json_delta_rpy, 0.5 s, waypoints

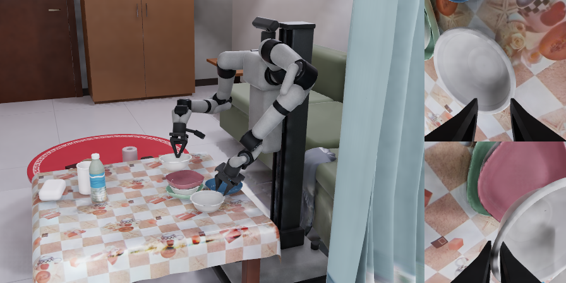R 375 -22 138, 19 38 -91, 42 80 42, 8. L 291 267 92, 27 -31 -91, -59 70 -41, 32. Camera 881 1759 873, -33 -88 -34, -94 35 0

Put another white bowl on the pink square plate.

{"right": {"position": {"x": -4.3, "y": 11.4, "z": -3.3}, "rotation": {"roll": -0.6, "pitch": -0.1, "yaw": 3.0}, "grip": 0.00}, "left": {"position": {"x": 0.9, "y": 11.3, "z": 0.6}, "rotation": {"roll": -0.4, "pitch": -0.6, "yaw": -3.8}, "grip": 0.37}}
